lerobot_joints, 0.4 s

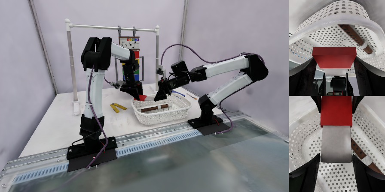R joints 60 46 26 -8 5 4, 153 -64 136, 51 72 -47, 81 -59 -3, 56. L joints -42 107 90 -74 10 -96, 220 28 124, -13 -12 -98, 81 -59 -3, 63. Camera -499 243 456, 86 -30 -40, -33 -94 0
{"right_j1.pos": 60.1, "right_j2.pos": 45.8, "right_j3.pos": 25.9, "right_j4.pos": -8.1, "right_j5.pos": 4.8, "right_j6.pos": 4.1, "right_grip.pos": 63, "left_j1.pos": -41.7, "left_j2.pos": 106.6, "left_j3.pos": 90.4, "left_j4.pos": -74.3, "left_j5.pos": 9.6, "left_j6.pos": -95.6, "left_grip.pos": 70}

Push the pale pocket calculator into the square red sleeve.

{"right_j1.pos": 60.5, "right_j2.pos": 46.5, "right_j3.pos": 22.7, "right_j4.pos": -1.6, "right_j5.pos": 5.9, "right_j6.pos": 3.8, "right_grip.pos": 17, "left_j1.pos": -41.9, "left_j2.pos": 106.6, "left_j3.pos": 90.4, "left_j4.pos": -74.3, "left_j5.pos": 9.5, "left_j6.pos": -95.7, "left_grip.pos": 25}
